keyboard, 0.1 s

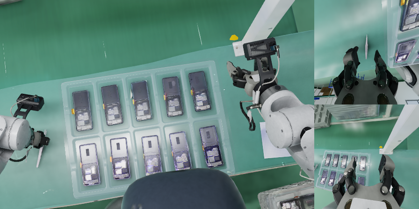R 215 942 269, -30 60 74, 95 15 26, 70. L -355 1155 86, 3 100 0, 99 -3 -16, 44. Camera 1205, 0 99 17, 100 0 0

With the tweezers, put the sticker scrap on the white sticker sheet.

R> x1 L> f3
